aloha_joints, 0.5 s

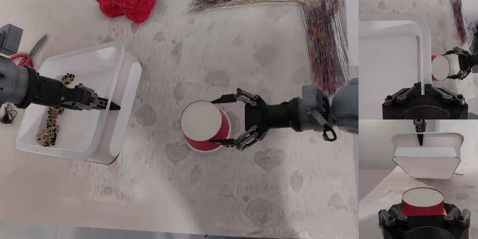R joints -156 -55 80 100 70 28 -20, 355 124 93, -2 97 -23, 100 2 0, 87. L joints 76 58 -5 -109 -128 35 45, 352 299 214, 6 -52 -85, -14 -85 51, 6. Camera 150 0 859, 26 24 -94, 6 -97 -23
[1.335, 1.008, -0.084, -1.906, -2.237, 0.616, 0.780, 0.07, -2.728, -0.962, 1.388, 1.741, 1.215, 0.495, -0.344, 0.96]

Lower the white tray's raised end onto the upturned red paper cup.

[1.335, 1.009, -0.084, -1.906, -2.237, 0.616, 0.780, 0.00, -2.809, -1.165, 1.445, 1.644, 1.242, 0.467, -0.243, 0.94]
